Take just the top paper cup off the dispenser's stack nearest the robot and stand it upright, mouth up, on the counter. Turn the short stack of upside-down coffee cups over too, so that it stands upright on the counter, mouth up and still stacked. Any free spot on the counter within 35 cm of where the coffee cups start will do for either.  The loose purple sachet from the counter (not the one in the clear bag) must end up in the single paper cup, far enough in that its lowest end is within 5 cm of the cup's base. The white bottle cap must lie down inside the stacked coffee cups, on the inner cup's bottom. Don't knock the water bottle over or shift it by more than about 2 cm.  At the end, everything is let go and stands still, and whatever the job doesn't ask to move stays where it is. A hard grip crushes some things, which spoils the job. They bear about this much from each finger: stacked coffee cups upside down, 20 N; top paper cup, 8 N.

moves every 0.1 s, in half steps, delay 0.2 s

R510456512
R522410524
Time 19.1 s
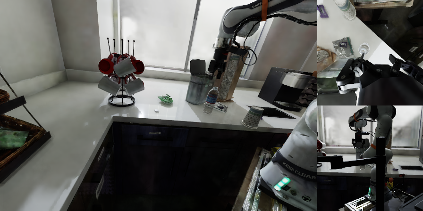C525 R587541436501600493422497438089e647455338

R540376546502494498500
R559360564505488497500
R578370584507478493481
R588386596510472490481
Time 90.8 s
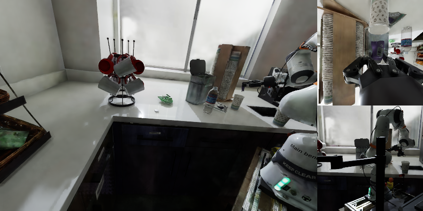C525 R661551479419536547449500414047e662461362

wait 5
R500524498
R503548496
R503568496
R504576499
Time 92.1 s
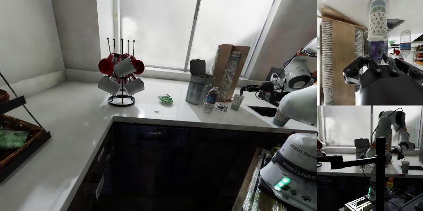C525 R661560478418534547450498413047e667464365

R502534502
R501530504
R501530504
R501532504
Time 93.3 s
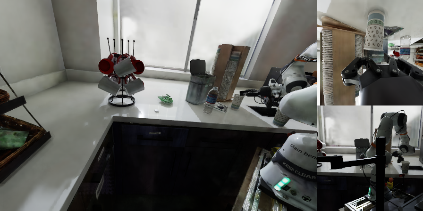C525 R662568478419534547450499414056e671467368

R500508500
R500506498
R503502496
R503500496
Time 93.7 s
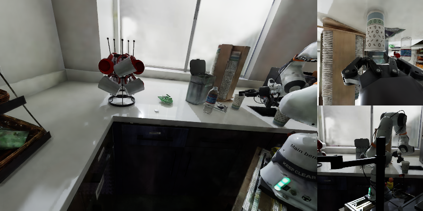C525 R661569479420536547449500414055e670467368

hold
hold
hold
hold
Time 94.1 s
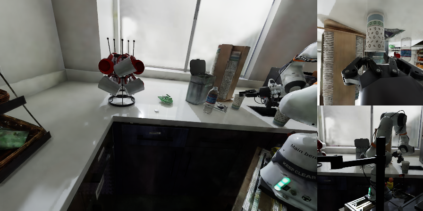C525 R662569478420536547449499414055e669466368

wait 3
R501460492
R504422489498502498500
R471402478488508490500
R439396468475514481500
R410412459467518478500
R398434457466520473500
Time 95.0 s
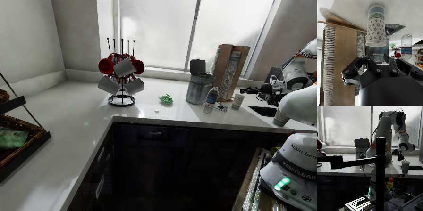C525 R661560478421539548448499415055e662463363

R406454458468520474500
R414466458468522474500
R420472461468522474500
R423476464468522474500
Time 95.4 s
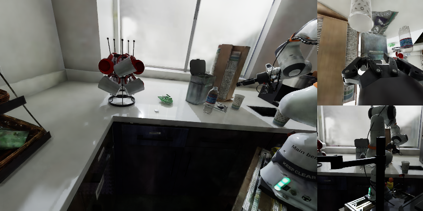C525 R645550474430555547442494419055e644457350

R421480463470520474500
R422484461470520474500
R422486461470520474500
R445492469476516477500
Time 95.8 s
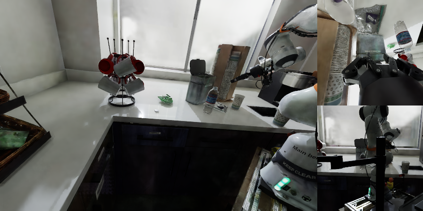C525 R631545470440567544434491425055e630456339

R444494471478514478500
R442496473478516478500
R432496473476516477500
R445498480479514480500
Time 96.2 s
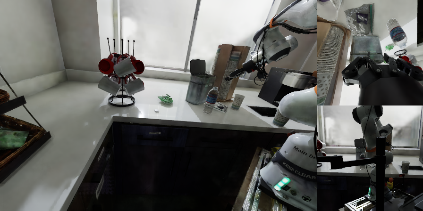C525 R621543467447575541430489429055e621458331

R440498481481514480500
R438496483482516478500
R428496481480516478500
R441496487483514481500
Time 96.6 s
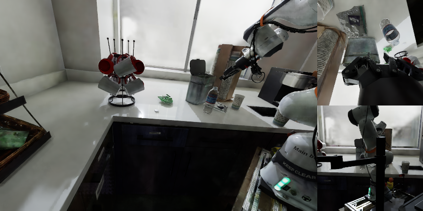C525 R609543462456582535425488434055e614461325

R437494488485512481500
R433496488483512483500
R422498484481514482500
R435496486484512485500
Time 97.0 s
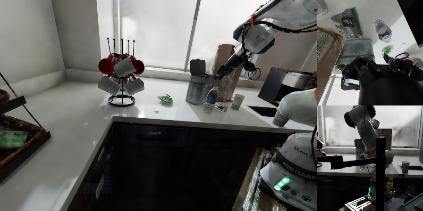C525 R600543459463587532422489438055e610464321

R433496486483512483500e480510500
R432496483483512483500e481510505
R418496481481512482500
R433496488484510485500
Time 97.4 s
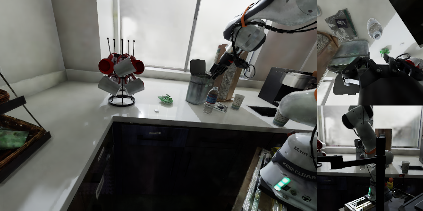C525 R589543456469591528419491442055e606466319

R431496487484512485500
R429496487483512483500
R421496486481514482500
R438496493485512483500
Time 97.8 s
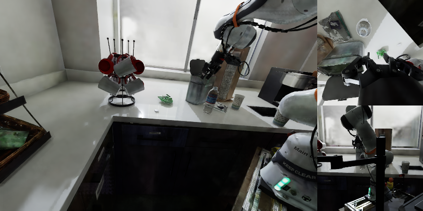C525 R577543453475594523417491446055e604467319

R438498495485512483500
R434500494485512483500
R422502492483514483500
R438500497486512485500
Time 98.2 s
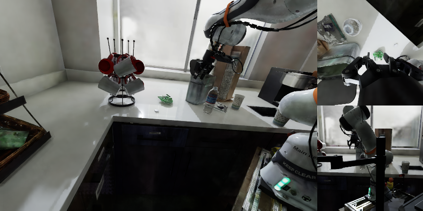C525 R564544449481597517414492450055e601468320

R436502496488510486500
R432504496488510486500
R422508494487512483500
R437504499490510486500
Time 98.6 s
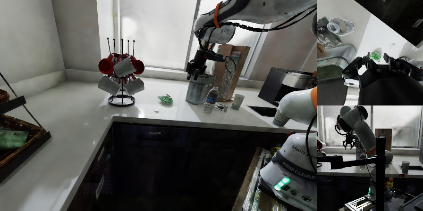C525 R554546446486598512412493453055e597470323

R435506498492510486500e478510543
R433510498492510486500e474514542
R422516494490510486500
R435508498492508488500
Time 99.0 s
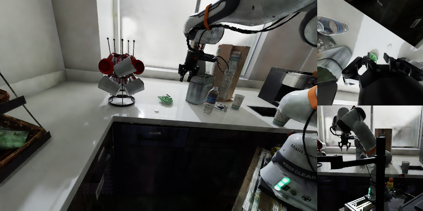C525 R543550443491599507411495456055e594472326

R437512501494508489500
R436518503496508489500
R425526498496508489500
R438518503498508491500
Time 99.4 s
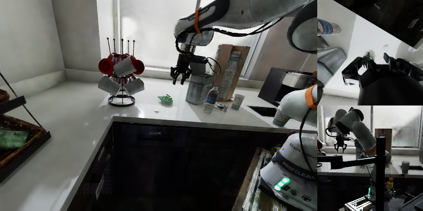C525 R533555440494600503410496457055e590475330

R433522502499508492500
R426526503499508494500
R413532498497508495500
R428524503497506495500
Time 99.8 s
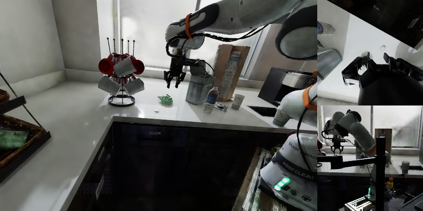C525 R525561437497600502409498458055e585479332

R432534506499506496500
R434542506499506496500
R430548503499506496500
R440562505498506498500
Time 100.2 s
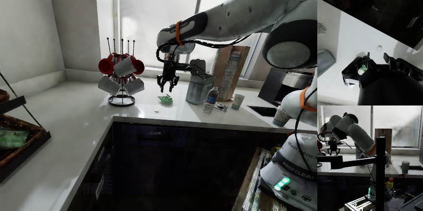C525 R517567435499600501409499459055e581483333

R450566509500506498500
R461564515
R466540520
R468528520
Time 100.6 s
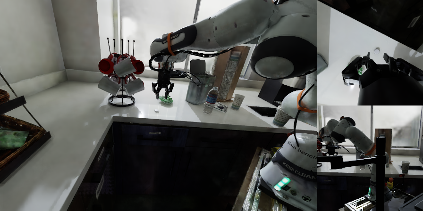C525 R512579433501600498408500460055e576489335

R468520519503504505500
R467518516501504504500
R468516517
R470512517
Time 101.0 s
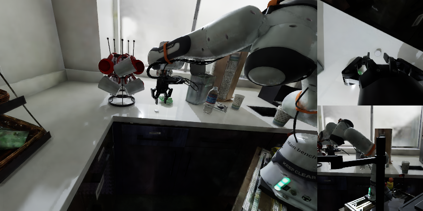C525 R512586433502600499408502461055e573493335

R468508517503502505500
R469506515503502507500
R469506515503500507500
R471506513
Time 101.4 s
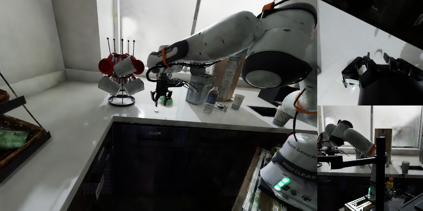C525 R512591434503600499408502461055e572495336

R473504513
R473498513
R473492513
R473488511
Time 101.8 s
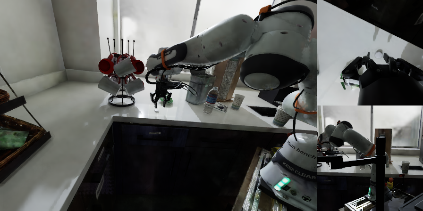C525 R511593434503600499408502462055e572496336

R473486511
R473486511
R474488509
R479490506
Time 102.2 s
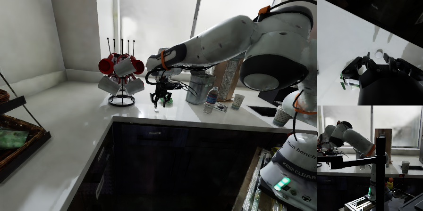C525 R510593435502600500408502462055e571497336

R487492502
R494494499
R499496496
R499496494
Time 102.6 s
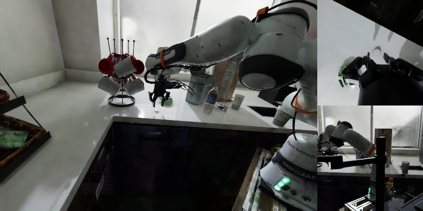C525 R508592436500600500408500461055e571497338

R501498494
R501498494
R503498496
R505500497
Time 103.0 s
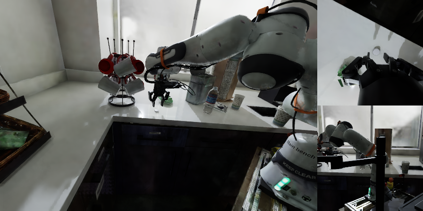C525 R507592436500600500408500461055e571497338

R505500497
R505502497
R505502497
R504502499
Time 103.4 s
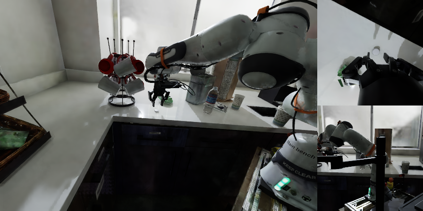C525 R507592436499600500408499461055e572496338

R504500499
R504500499
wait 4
R500514500
R498528500
R496536499
R495538505
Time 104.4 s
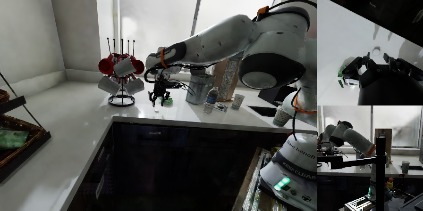C525 R508593435500600499408499462055e572496338

R494532511
R493530517
R492530519
R492532519
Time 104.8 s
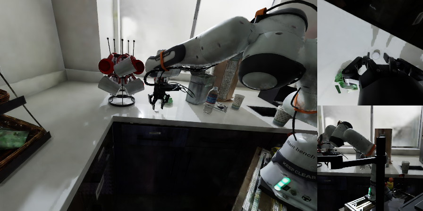C525 R508596433500600497408499461055e571497338

R492534521
R492532521
R492530521
R492524521
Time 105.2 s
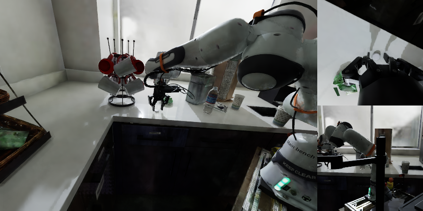C525 R508598433501600497408500461055e571497338

R492518521
R490516519506500501464
R490514519506500501464
R493512517504500501466
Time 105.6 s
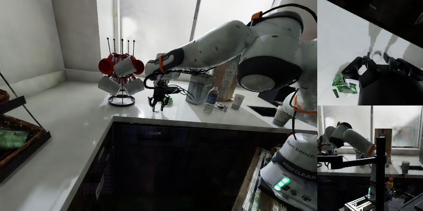C525 R508600433501600498408500462053e570498339

R493510515504500501477
R494508509502498500487
R497510506502498498491
R499510504502498498491
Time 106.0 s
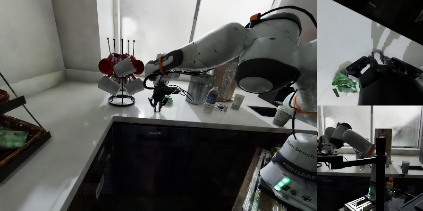C525 R507600435500600499407499463029e570499339

R499510504500498498491
R501510504
R501510504
R502510502
R504510503
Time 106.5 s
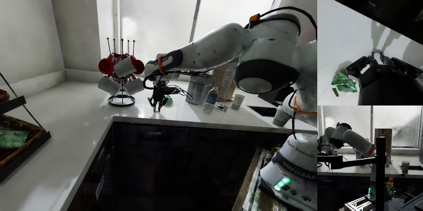C525 R507601435499600499407499462029e570500339

R504510503
R504510501
R504510501
R504510501
R504510501
R504510501
R504510501
R504510501
R504510501
R504510501
R504510501
R504510501
R504510501
R506476501
R506442501
R522414500
R538388495
R572370487
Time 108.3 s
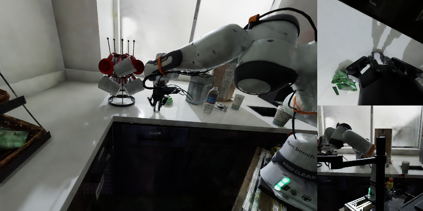C525 R507598437499600501407500462029e570499338

R598362477496500499490
R587394467492502501490
R603400460490502500490
R617404459488502500490
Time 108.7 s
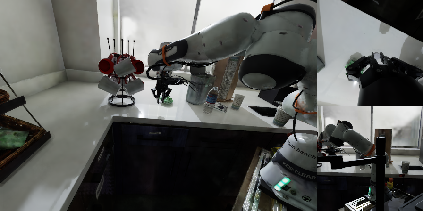C525 R512584440500600505407502463029e573495335

R636396460488500500490
R644390457488500500490
R610424455486500501490
R614434454484500501490
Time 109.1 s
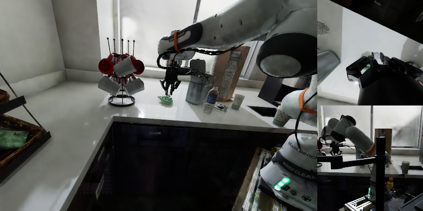C525 R528567440501600507407503464029e580485330

R624438456484500501490
R632444459484500499490
R630454459484500499490
R623468460484500499490
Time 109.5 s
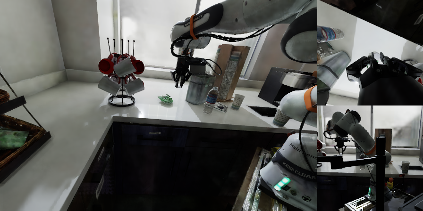C525 R541553439500600507406502465029e589477325

R598490463484500497490
R600500464484500497490
R608504465485500495490
R622502468485500495490
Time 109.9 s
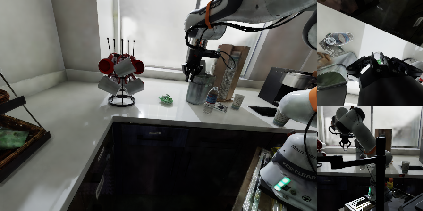C525 R551545438498600507406501466029e594473321

R605508469485500495490
R610514467485502495490
R614520466485502493490
R626520466485502493490
